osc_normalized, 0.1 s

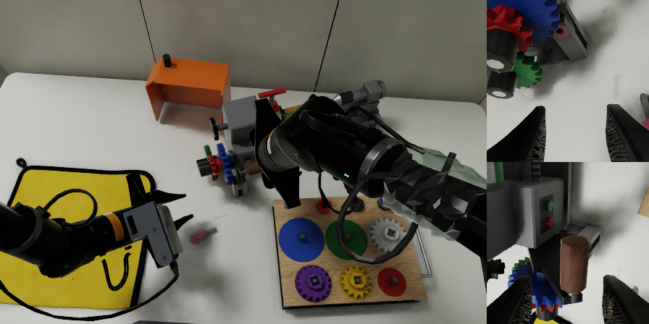R 322 -73 182, 38 17 -91, -85 -34 -41, 40. L 268 73 86, 56 -63 -54, -83 -40 -39, 33. Camera 6 -54 708, 51 3 -86, 6 -100 0

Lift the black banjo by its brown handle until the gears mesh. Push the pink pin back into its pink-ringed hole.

[0.002, -0.005, -0.001, -0.004, -0.002, 0.006, 0.19, -0.057, 0.023, -0.038, -0.036, 0.141, 0.041, 0.37]
